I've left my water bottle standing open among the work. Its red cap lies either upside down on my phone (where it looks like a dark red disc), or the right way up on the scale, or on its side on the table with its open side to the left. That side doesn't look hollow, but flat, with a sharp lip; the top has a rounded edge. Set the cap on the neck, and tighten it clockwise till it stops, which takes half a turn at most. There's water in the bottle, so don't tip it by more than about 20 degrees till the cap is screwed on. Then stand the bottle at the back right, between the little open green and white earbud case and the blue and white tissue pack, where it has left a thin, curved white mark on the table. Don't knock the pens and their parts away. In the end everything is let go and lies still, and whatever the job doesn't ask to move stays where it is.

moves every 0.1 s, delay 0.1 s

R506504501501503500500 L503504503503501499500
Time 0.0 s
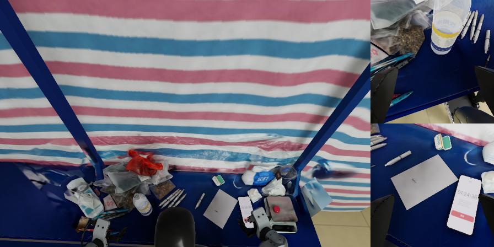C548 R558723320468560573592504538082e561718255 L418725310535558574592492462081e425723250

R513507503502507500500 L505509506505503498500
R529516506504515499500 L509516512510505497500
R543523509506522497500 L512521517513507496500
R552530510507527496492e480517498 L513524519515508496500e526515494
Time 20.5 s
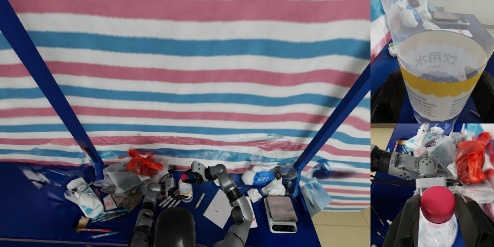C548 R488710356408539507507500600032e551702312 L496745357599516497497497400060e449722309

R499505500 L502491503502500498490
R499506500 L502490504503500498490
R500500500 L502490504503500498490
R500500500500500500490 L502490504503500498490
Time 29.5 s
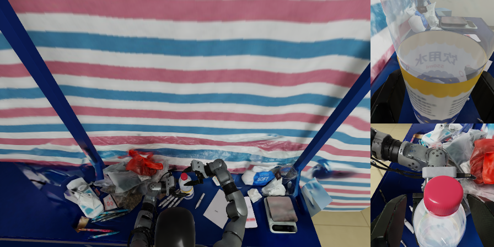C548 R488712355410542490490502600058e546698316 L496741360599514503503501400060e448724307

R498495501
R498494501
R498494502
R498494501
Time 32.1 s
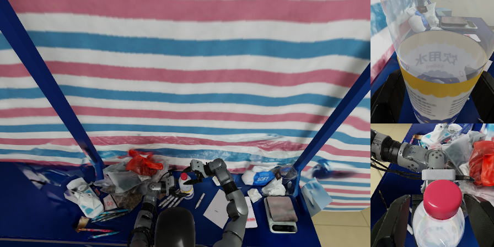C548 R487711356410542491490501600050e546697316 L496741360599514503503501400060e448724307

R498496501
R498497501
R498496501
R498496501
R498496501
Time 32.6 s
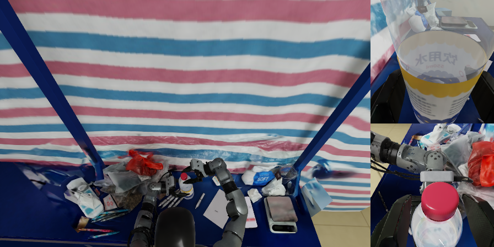C548 R487711356409542491491501600048e546697316 L496741360599514503503501400060e448724307

R498497500
R498497500
R498497500
R499497500
R499498500
R499498500
R499497500
R499497500
R499498500
R499498500
R499498500
R499498500
R499498500
R499498500
R499498500
R499498500
R499498500
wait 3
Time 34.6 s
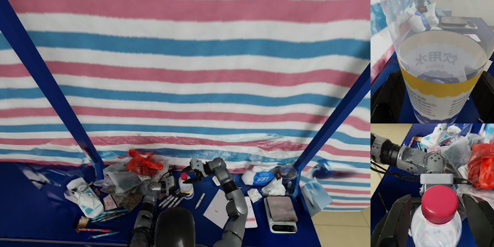C548 R487710356409541491491501600048e545696317 L496741360599514503503501400060e448724307

hold
R500498501
R500496501
R501497501500500500460
R501499500500500500460
R501500501499500500467
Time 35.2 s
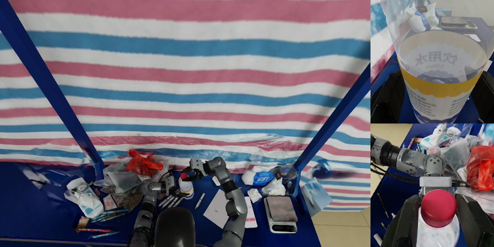C548 R487709356409541491490500599031e545696317 L496741360599514503503501400060e448724307

R501500501500501500469
R501501501500501500469
R501501500500500500469
R502502501
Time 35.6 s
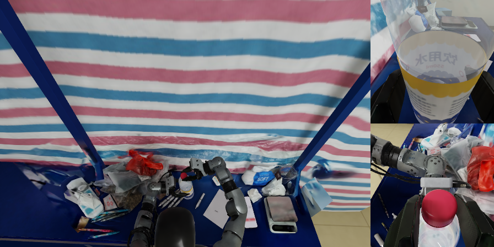C548 R486708356409541491490500599031e545696317 L496741360599514503503501400060e448724307

R502502501
R501501501
hold
hold
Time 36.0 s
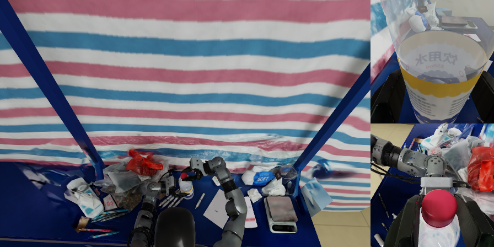C548 R487708356409540490489500599031e545696317 L496741360599514503503501400060e447724307

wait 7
R501503501500508499490 L500500501500494500490
R500505501500514499490 L499500502500488500490
R498504499500512500490 L499499500501489500490
R498503500500512501490 L499497502501489500490
R499504500500513501490 L500496503502488499490
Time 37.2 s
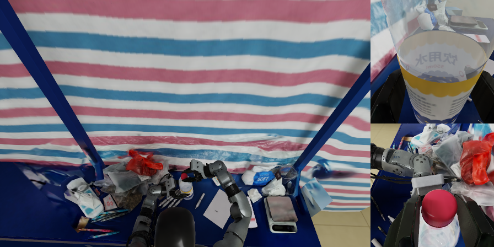C548 R487710357409541502502500600031e550697314 L495742360598515515515500401060e445728302

R499505499500513501490 L500496502502488499490
R498503499500509500490 L500494502502492499490
R499504499499508500490 L500494502502493500490
R499506499499509500490 L500495502502492499490
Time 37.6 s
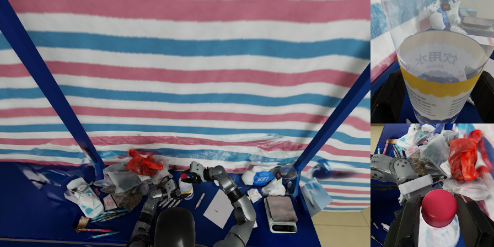C548 R487710358410541515516498599031e553699311 L495743360595515527527499404060e444731297

R499508498498511500490 L500496501503490499490
R500507499499511500490 L499494503503490499490
R501506500499514500490 L499493503503486499490
R502505500499518500490 L499493504503483499490
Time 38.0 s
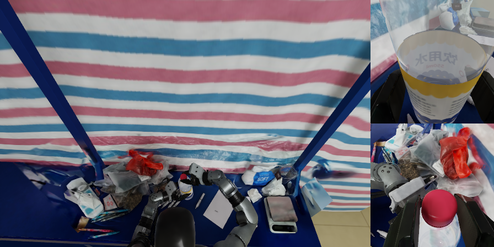C548 R486711358413540528530498595031e555702309 L494744360591516539540499408060e444734293

R503505501499521500490 L499492504503480499490
R503504502499523499490 L498491505504480500490
R503504502499523499490 L497492505504479500490
R500500500500500500490 L500500500500500500490
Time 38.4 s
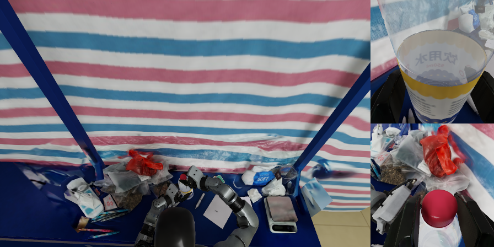C548 R486711359421539546550498587032e556704308 L494743360581516556557498418060e446737288

R500500500500500500490 L500500500500500500490
hold
R499502498 L500501498499497499490
hold
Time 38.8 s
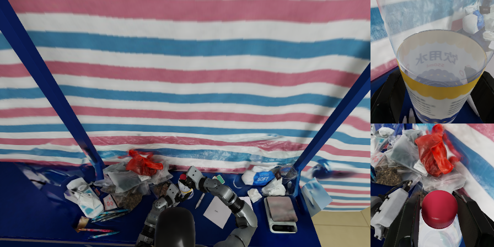C548 R486711359422540549552497585032e555705308 L494743360580516558559499419060e447737287

hold
hold
hold
hold
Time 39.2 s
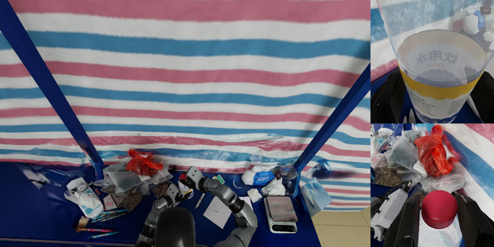C548 R486711359422540549552497585032e555705308 L494743360580516559559498420060e447737287

hold
hold
hold
R501501501500505500490 L498500500500496501490
R501500501499509501490 L497500500499491502490
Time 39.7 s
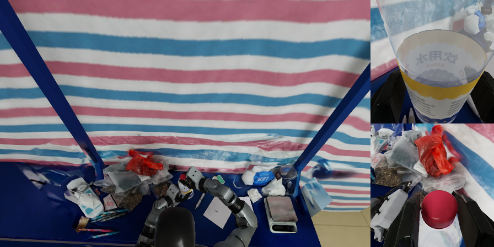C548 R486711359423539549553498585032e555705308 L494743360579516559560498420060e447738286

R501500501499510500490 L497500500499491502490
R502500502499511500490 L495499502500489503490
R503501502499512500490 L495499501499488503490
R503501501499510500490 L495500501499489503490
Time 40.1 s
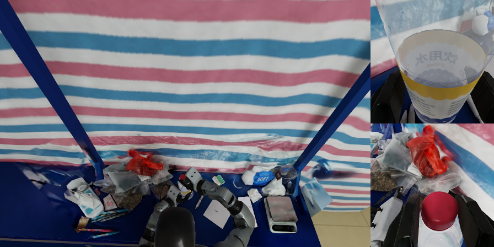C548 R486710359428539558562499578032e553708308 L493743359572518567568498427060e449739284

R503501502500511500490 L494500501499489503490
R503502501499512500490 L494500501499488503490
R503502501499510499490 L494501501499489503490
R503502500499506499490 L496500501500494503490
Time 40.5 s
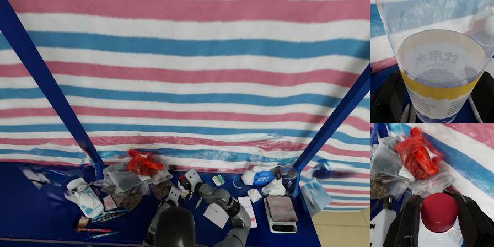C548 R487710360436538567572500569032e550710309 L492743359563521575577498436060e451740281

R502502501 L496501501500497502490
R501502500 L497501501
R501503500 L497501502
R501503501 L497501502
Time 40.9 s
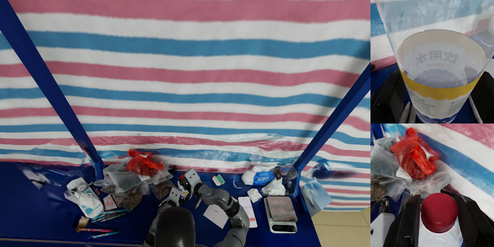C548 R487710360438538568574501567031e550711309 L492742358561522576579498438060e452740281

R501502501 L497501502
R501502501 L497501502
R501503500 L497501502
R501503501 L497501502
R501502501 L497501502
R501502501 L497501501
R501503500 L498501501
R502503501 L498501501
R501502501 L498501501
R501502501 L498501501
R501503500 L498501501
R501502501 L498501501
R501502501 L498501501
R502503501 L498501501
R502503501
R501502501
R501503500
R501503500 L499501500500499501523
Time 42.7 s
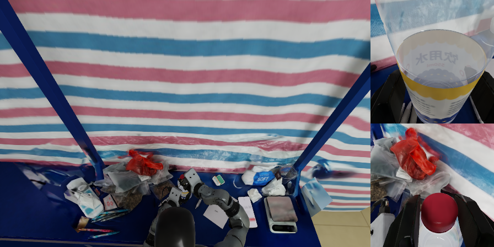C548 R487710360438538569574501567031e550711309 L492742359560522577579499439060e452740281

R502502501 L499500500500499501523
R501503500 L501501499500500500518
L505503496498503500500
L505503496498504500500
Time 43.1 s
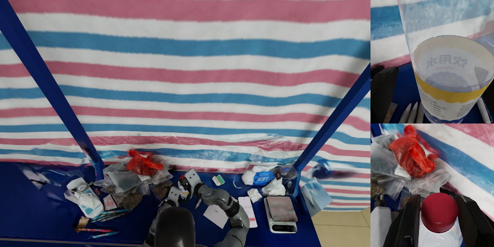C548 R487711360439539569575500566031e550711309 L490741360556520580582501442082e452740281

L505504496498504500500
L505504496498504500500
L503503492498503500500
L499502489498503500500
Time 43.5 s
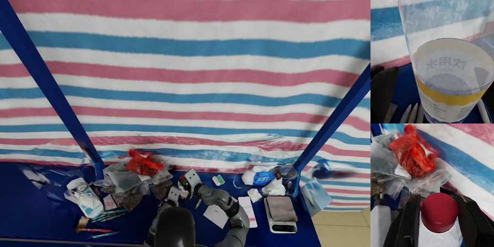C548 R487711360439540569575500567031e550711309 L490741360557520580581501442082e452740280

L492498480497503500500
R501498501 L486497473497504500500
R502498502 L485496471496504500500
R502499502 L487496473497504499500
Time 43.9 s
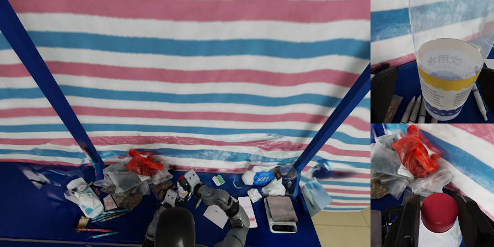C548 R487711360438540568574501567031e550711309 L484738354556520581582502443082e449740276

R501498501 L493498478497504499500
R500496501 L499502482496505499500
R506492500 L503504487496505499500
R512489498 L505507489495505499500
